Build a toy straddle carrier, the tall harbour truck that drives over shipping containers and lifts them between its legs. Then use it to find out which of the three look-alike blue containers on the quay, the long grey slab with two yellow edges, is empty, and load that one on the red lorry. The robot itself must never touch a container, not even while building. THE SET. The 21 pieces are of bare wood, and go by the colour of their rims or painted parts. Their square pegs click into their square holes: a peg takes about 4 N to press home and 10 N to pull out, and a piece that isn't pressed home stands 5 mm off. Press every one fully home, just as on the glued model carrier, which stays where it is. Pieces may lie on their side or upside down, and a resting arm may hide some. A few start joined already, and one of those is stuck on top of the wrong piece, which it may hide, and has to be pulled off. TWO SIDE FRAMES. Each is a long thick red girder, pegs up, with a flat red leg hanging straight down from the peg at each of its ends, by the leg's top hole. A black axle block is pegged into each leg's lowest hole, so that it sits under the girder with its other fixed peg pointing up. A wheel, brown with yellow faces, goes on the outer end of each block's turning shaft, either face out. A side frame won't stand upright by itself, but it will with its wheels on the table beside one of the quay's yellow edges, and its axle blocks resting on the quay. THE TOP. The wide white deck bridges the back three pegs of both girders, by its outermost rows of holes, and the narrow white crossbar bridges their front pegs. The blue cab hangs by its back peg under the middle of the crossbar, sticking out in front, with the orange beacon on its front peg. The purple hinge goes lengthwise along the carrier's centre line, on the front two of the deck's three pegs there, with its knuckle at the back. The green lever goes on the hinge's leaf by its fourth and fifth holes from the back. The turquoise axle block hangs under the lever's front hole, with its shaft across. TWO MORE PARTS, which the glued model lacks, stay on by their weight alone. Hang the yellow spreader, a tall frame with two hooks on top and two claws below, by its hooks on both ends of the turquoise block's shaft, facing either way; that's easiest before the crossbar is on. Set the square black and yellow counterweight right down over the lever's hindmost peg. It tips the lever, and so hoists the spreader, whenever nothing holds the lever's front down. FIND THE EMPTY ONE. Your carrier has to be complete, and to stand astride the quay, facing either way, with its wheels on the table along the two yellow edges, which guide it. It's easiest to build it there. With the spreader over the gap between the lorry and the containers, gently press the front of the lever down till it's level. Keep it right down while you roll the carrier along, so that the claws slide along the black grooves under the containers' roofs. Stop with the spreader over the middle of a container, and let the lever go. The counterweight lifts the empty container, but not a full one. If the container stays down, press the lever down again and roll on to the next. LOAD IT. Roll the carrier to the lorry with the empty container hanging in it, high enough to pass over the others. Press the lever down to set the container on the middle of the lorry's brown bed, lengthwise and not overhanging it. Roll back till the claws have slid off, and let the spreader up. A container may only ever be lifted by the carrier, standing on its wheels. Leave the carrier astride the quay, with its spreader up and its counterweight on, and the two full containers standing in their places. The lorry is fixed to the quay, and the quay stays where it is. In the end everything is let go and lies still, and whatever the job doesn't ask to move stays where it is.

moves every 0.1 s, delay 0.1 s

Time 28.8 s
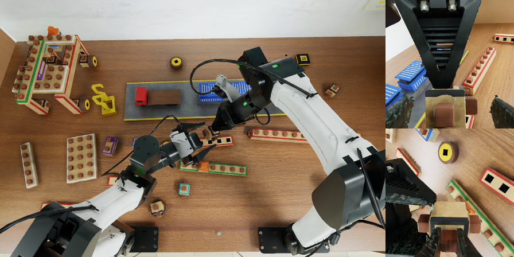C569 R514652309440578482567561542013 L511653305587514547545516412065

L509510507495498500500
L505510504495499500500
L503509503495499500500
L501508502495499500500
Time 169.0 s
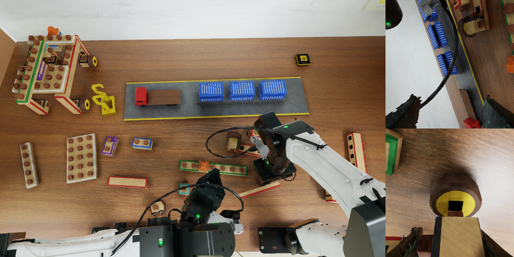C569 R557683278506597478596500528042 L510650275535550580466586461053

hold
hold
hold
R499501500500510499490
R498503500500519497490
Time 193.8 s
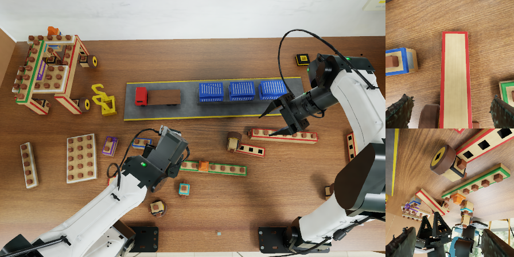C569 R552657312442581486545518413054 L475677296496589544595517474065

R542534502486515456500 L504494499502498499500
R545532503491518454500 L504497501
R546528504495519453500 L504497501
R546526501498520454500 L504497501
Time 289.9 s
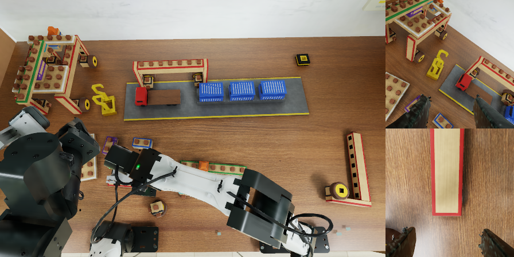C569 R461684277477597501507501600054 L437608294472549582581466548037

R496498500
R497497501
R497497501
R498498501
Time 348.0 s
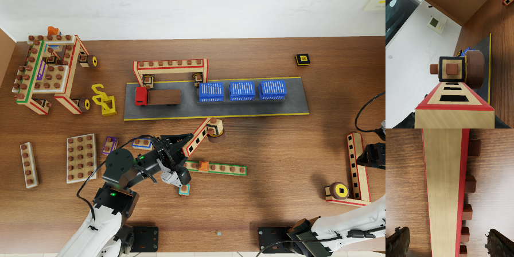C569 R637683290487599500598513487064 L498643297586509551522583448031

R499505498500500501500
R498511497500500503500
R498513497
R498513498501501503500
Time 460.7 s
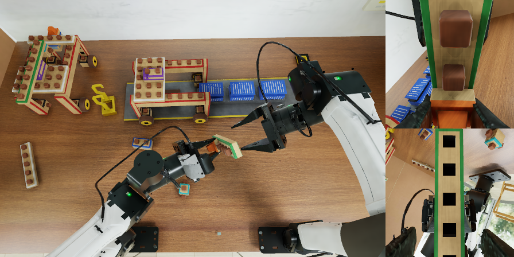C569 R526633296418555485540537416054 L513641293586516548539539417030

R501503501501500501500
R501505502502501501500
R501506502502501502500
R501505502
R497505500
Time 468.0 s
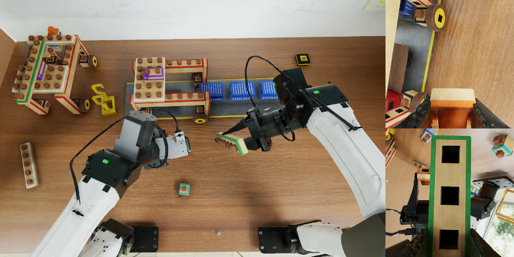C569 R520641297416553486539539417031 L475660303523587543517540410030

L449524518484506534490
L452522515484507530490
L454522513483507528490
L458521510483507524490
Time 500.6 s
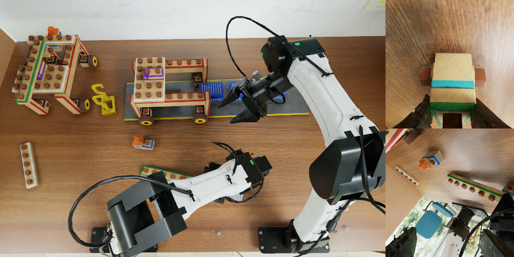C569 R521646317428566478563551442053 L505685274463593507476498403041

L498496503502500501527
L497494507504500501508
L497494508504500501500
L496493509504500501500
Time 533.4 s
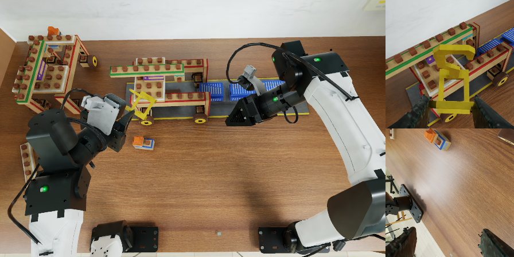C569 R525641309430571489561567544053 L461628312543542580583517447035

R507494492533474500500 L561529483510530496490
R507494492534473500500 L560535484508530496490
R507494491535472499500 L559536484508530496490
R507494490536471499500 L558537483507530496490
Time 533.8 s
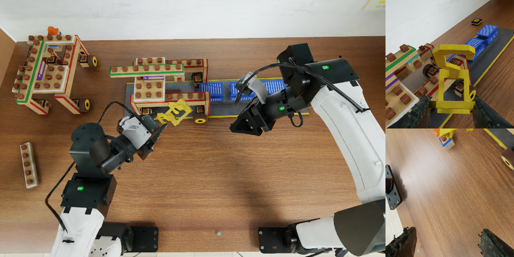C569 R526639307431572494545549575053 L481638309568528568564524427035

R507495490537470498500 L553533482506527497490
R507495491537469497500 L548530482505525497490
R507495492535470497500 L541526484505522497490
R507496492533472496500 L537524485504520497490
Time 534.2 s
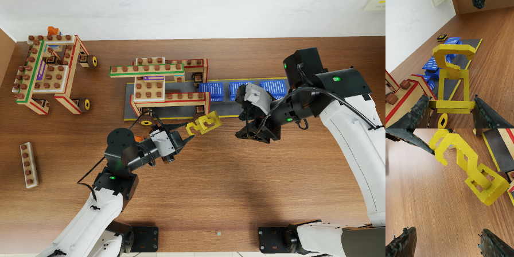C569 R528637304433574501517515597053 L499649305586518548541531414035

R505497492531474496500 L531517489504517498490
R504498492529475496500 L528510492505515498490
R502500493526477496500 L517503495504510498490
R501501493523479496500 L510499497503507499490
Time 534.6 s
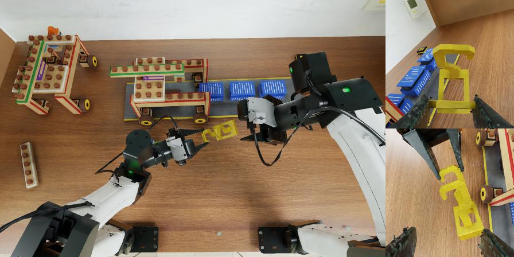C569 R529635302434575506497489599053 L508655303592514537530533411035

R499504494520481496500 L504494499502504499490
R497506495519483497500 L504493500503504499490
R491512496513487497500 L504493500503503499490
R486517496508491498500 L503493500503503499490
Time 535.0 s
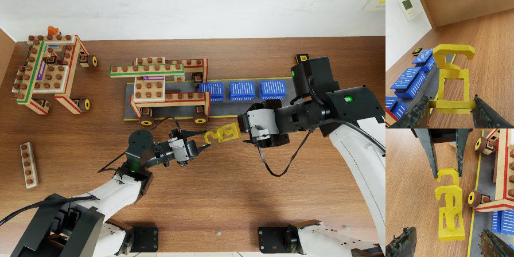C569 R529637302434575511479468592053 L509656302593514534528533410035

R488513499503495498500 L503493501503503499490
R493507500 L502493502503502499490
R497503501 L501495502
R497502502 L500498502
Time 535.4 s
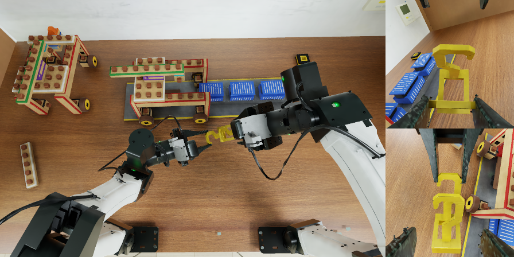C569 R526639302435575510475466591053 L509654302594513532526535410035

R497502502
R497502501
R497502501
R497502501
R497502502
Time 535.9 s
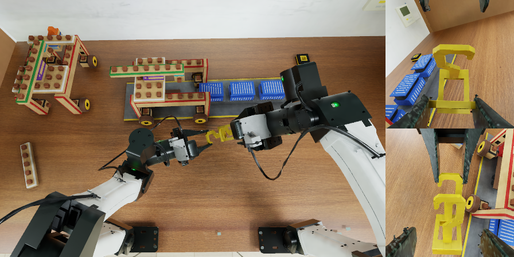C569 R526639302435575510475466590053 L510654302594512532526535410035

R498501501
hold
hold
hold
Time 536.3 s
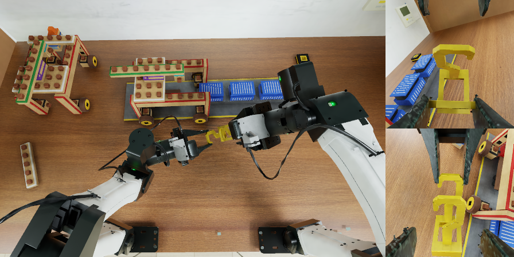C569 R526640302435576509474466590053 L510654302594512532526535410035

hold
R498504500499501501500
R497510500497501501500
R496513498496501501500
R496516496495501501500
R493518495495501500500
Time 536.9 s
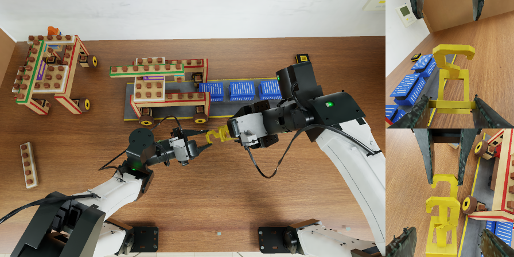C569 R525641304434575511474464590053 L510654302594512532526535410035

R491519495495501500500
R490520495495501500500
R491520496495502499500
R493517497496502499500
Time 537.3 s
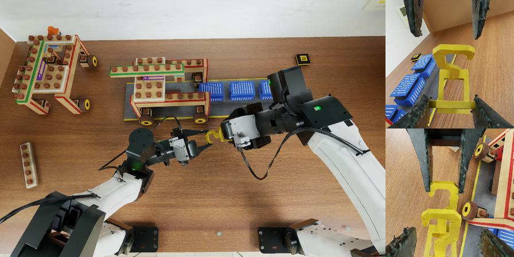C569 R521644304433574511474463589053 L510654302594512532526535410035

R494515497496502499500
R498512497496502499500
R500511496496501499500
R501511495496501499500
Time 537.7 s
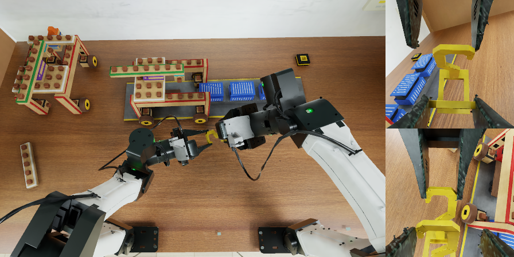C569 R519646305434574512475463590053 L510654303594512532526535410035

R501511495496500499500
R501510494496500499500
R501510494496500499500
R500508495497500500500
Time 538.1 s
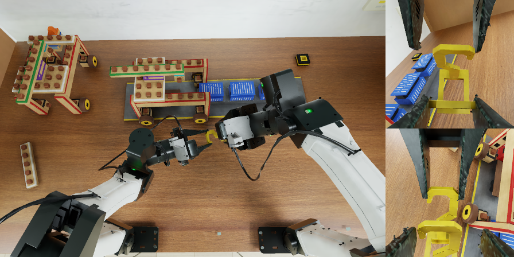C569 R519647304434574511475465590053 L509654303594513532526535410035

R500504498
hold
hold
hold
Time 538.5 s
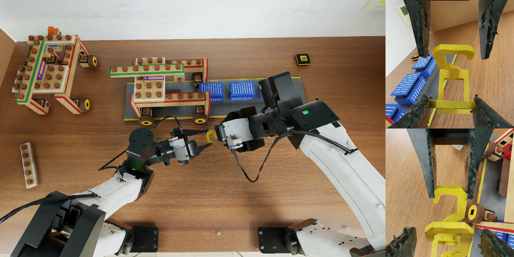C569 R519648304434575510475466591053 L509654303594513532526535410035

R500499500500500500460
R500499499500500500460
R500499500500500500466
R500499500500500500465
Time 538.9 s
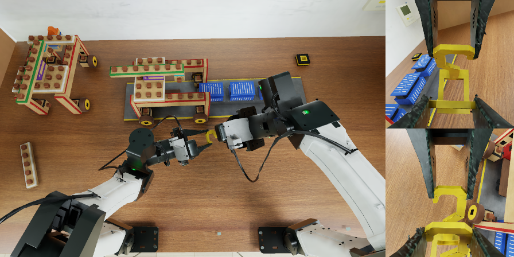C569 R519648304434575510475466591036 L509654303594513532526535410035

R500499499500500500465
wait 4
R500499500 L500499500500500500508
L500500500
L500500500500500500518
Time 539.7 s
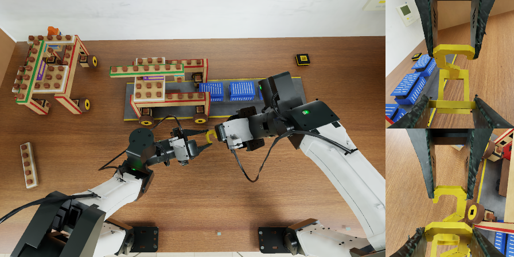C569 R519648304434575510475466591036 L509654303594513532526535410035

L500500500500500500518
L500501500500499500510
L499502500
L499503501
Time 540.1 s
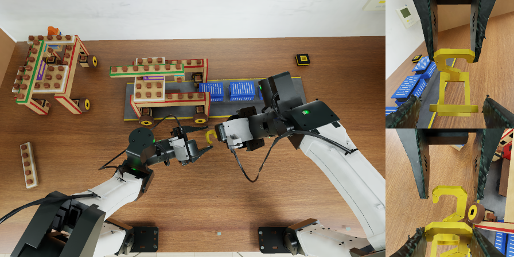C569 R519648304434575510476467591036 L510653303594512532526536410052

L498504501
L487499497500499501500
L475495493501499501500
L467494488
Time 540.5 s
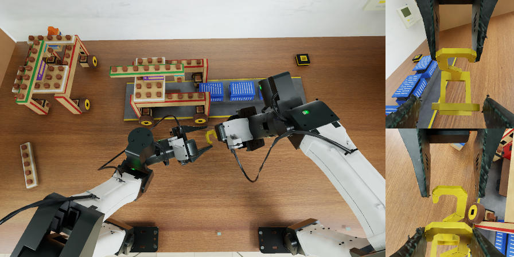C569 R519648304434575510476467591036 L508652303594512533527536411052

L467498483
L470503478500502501500
L472502476501501501500
L475499473503499501500
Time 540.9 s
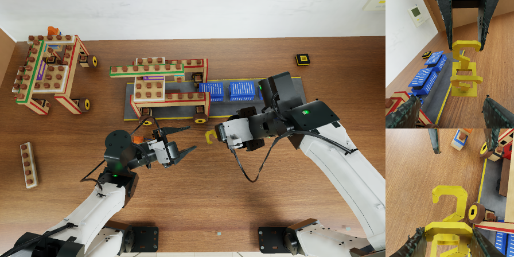C569 R519648304434575510476467591036 L497649300592511537530538413052

L477496471504496502500
R497491509502505498490 L479495471504494503500
R493483517503510497490 L479494473505492503500
R492478524504515496490 L479491478503490503500
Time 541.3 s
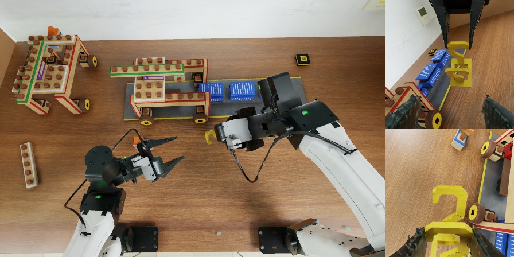C569 R518648304435575511476466591036 L488645292589511543535542416052

R494479527503519495490 L479488481500488502500
R496485528503521495490 L482488488496488501500
R497487529503522496490 L485485495494489500500
R498487528503523497490 L487488502490490499500
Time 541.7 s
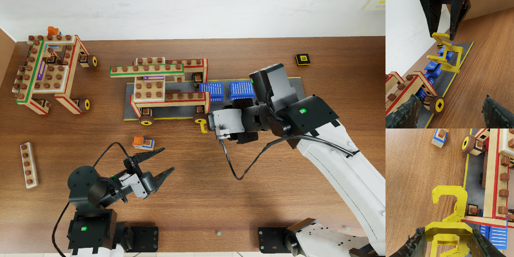C569 R514641310441577523489463592036 L482641284583515554545539420053

R498485528503523498490 L489493505486490498500
R498484528504523499490 L490495505486491497500
R498484529505523501490 L491495505487492496500
R498485528505524502490 L493501505489494497500
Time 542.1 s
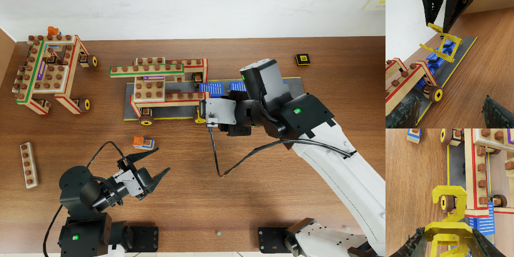C569 R513638314447577534503461592036 L480639284579520558551530419053

R498485527505523503490 L495507505491496497500
R498484527505523503490 L497508504493497498500
R499483527505523504490 L497507503494497498500
R499482527505523505490 L498507503494498499500
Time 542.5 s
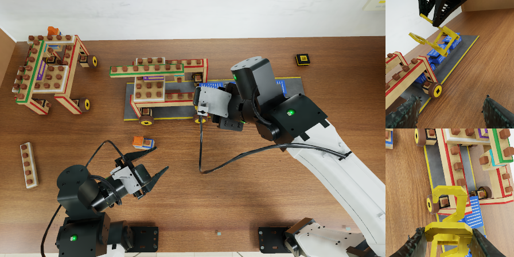C569 R511634320452574546520458588036 L479639284578522559554526420053

R499482526506523506490 L498507503495498499500
R499482526506522507490 L498506502495498499500
R500482525506522508490 L498506502495498499500
R500482525506522508490 L499505502496499499500
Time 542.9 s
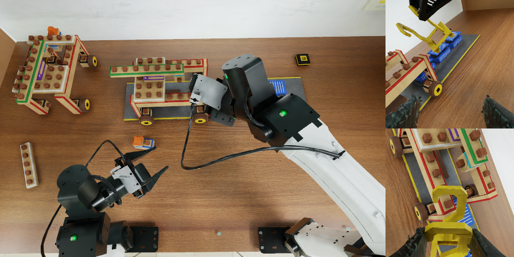C569 R508631324457570557537457582036 L479640285577522559554524420053

R500482524507522509490 L499503502
R502485520506517506490 L499502501
R504489515504513504490
R505492512503509502490
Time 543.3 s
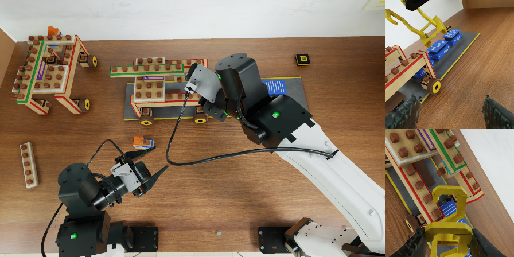C569 R507628328461565565552457574036 L478641285577524559555522420053

R503491511503506502490
R502491510504505501490
R502491510504505501490
R502493508503504501490
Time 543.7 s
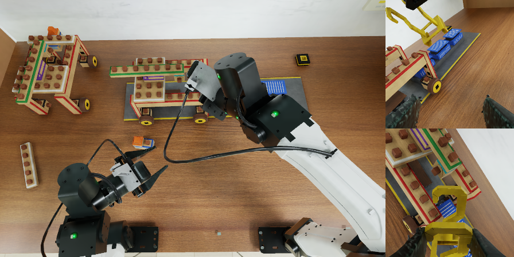C569 R508627330463564567555457571036 L478641285577524560556522420053

R502495505
R501497503
hold
hold
